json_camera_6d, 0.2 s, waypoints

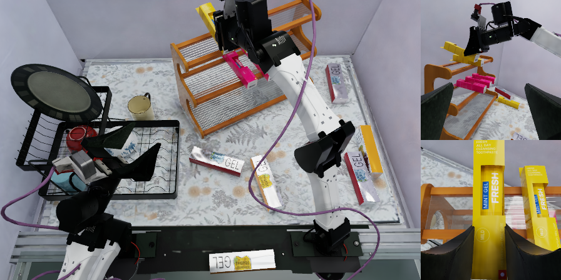R 32 -299 851, -43 -53 73, 89 -40 23, 32. L -155 -9 680, 49 -85 -18, 71 52 -47, 91. Camera 941, -2 -50 -86
{"right": {"position": [0.032, -0.299, 0.851], "rotation": [-0.174, -0.742, -0.648, 0.886, -0.405, 0.225], "gripper": 0.032}, "left": {"position": [-0.155, -0.009, 0.680], "rotation": [-0.495, -0.101, -0.863, 0.715, 0.518, -0.470], "gripper": 0.091}}

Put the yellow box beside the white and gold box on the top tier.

{"right": {"position": [0.026, -0.283, 0.884], "rotation": [-0.212, -0.782, -0.586, 0.886, -0.407, 0.222], "gripper": 0.024}, "left": {"position": [-0.155, -0.009, 0.679], "rotation": [-0.495, -0.100, -0.863, 0.715, 0.517, -0.470], "gripper": 0.091}}
